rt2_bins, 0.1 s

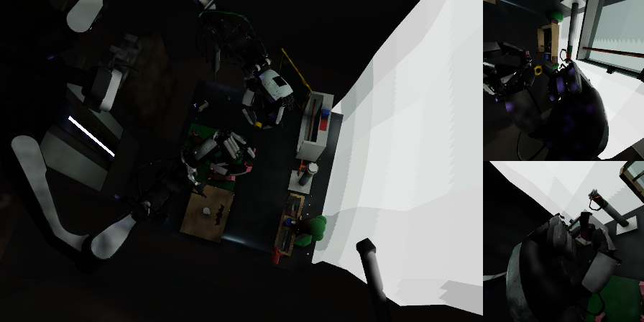R 474 -9 176, 91 12 -39, -18 -72 -67, 23, tips 19 96 72, 20 48 77, 16 74 8, 35 72 0, 52 73 -14. L 476 105 176, -16 -98 -11, 98 -17 4, 19, tips 33 -91 67, 30 -44 68, 21 -72 11, 36 -69 -3, 50 -67 -14. Camera 531 -268 1162, -7 25 -97, 97 26 0

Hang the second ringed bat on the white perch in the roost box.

0 128 128 127 127 128 128 255 128 128 128 128 128 128 128 128 128 128 128 128 128 128 128 129 124 130 124 130 130 224 128 128 128 128 128 128 128 128 128 128 128 128 128 128 128
